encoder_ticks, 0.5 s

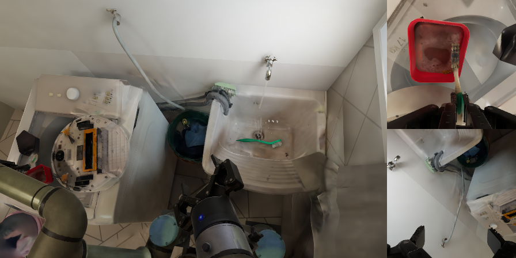R joints 87 -133 72 -77 -68 -44, 168 19 915, 68 35 -64, -65 68 -32, 88. L joints 167 -62 58 -77 -125 133, 172 843 518, 53 -26 -81, 72 65 26, 10. Camera 85 -52 1413, 34 18 -92, 13 -98 -14
3041,537,2869,1177,1279,1544,88,3944,1348,2712,1167,626,3561,10

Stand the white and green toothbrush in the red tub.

3041,537,2869,1177,1279,1544,88,3950,1357,2722,1156,618,3575,0
